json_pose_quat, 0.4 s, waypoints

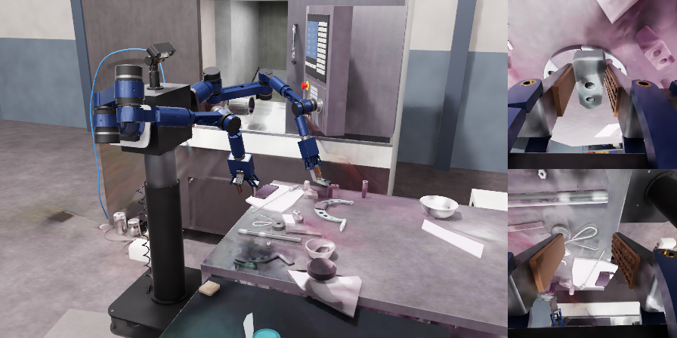R 417 -150 201, -1 42 -91, -100 -1 0, 47. L 595 289 127, 38 -18 -91, 42 91 -1, 30. Camera 981 -1614 866, -32 88 -34, 94 34 0
{"right": {"position": [0.417, -0.150, 0.201], "rotation": [0.150, -0.695, 0.687, 0.152], "gripper": 0.047}, "left": {"position": [0.595, 0.289, 0.127], "rotation": [0.208, 0.208, 0.955, -0.048], "gripper": 0.030}}

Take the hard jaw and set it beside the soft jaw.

{"right": {"rotation": [0.149, -0.694, 0.688, 0.152], "gripper": 0.048}, "left": {"position": [0.618, 0.425, 0.105], "rotation": [0.213, 0.061, 0.975, -0.012], "gripper": 0.000}}
